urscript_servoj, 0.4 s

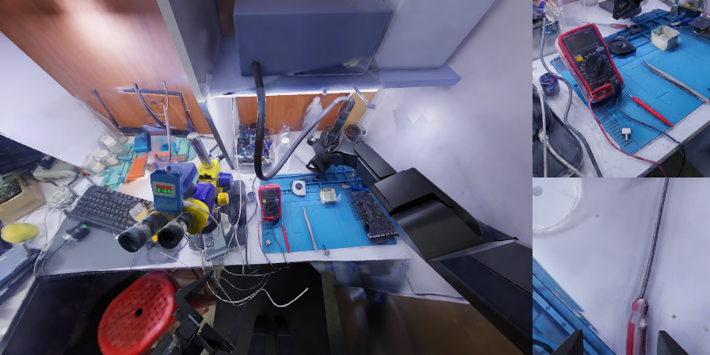R joints -35 17 32 -46 -18 40 38, 644 -157 55, 32 41 -86, 78 -63 -1, 38. L joints -28 -48 -77 123 5 51 11, 192 112 202, 80 -50 -32, -53 -85 0, 100. Torso joints 0. Base. Camera 219 22 654, 51 2 -86, 3 -100 0
servoj([-0.6121, 0.3014, 0.5534, -0.8018, -0.3216, 0.6973, 0.6592]) # right
rq_move(159) # right
servoj([-0.4829, -0.8433, -1.3475, 2.1438, 0.0906, 0.8951, 0.1892]) # left
rq_move(1) # left
set_torso([0.000])
set_base([0.000, 0.000, 0.0000])

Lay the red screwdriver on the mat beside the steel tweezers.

servoj([-0.6169, 0.3014, 0.5559, -0.7918, -0.3174, 0.6987, 0.6585]) # right
rq_move(2) # left
set_base([0.000, 0.000, -0.0005])
